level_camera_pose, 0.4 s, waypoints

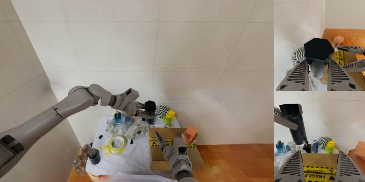R 178 550 403, 0 26 96, 100 0 0, 119. L 78 469 485, 80 56 24, 24 7 -97, 65. Base. Camera 743, 0 55 84, 100 0 0
R545638351500526596600500500119 L519617371580556524524507403065 B500500500

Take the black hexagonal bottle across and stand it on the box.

R545638351500526596600500500120 L536624359576561522527500404054
